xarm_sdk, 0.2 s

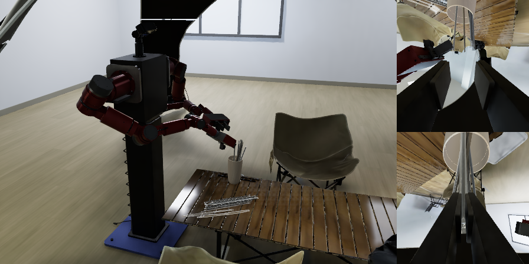R 509 82 242, 46 65 -60, -83 56 -2, 4. L 425 218 286, 75 -63 -21, 61 78 -16, 31. Camera 952 -1674 976, -32 88 -34, 94 34 0
right.set_servo_cartesian([508.5, 81.5, 242.4, -177.7, 52.8, -122.2])
right.set_gripper_position(47)
left.set_servo_cartesian([425.4, 217.6, 285.8, -142.3, 74.8, 178.8])
left.set_gripper_position(334)

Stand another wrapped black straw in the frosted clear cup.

right.set_servo_cartesian([508.5, 81.5, 242.4, -177.7, 52.9, -122.2])
right.set_gripper_position(159)
left.set_servo_cartesian([425.5, 217.8, 286.1, -142.3, 74.8, 178.9])
left.set_gripper_position(320)
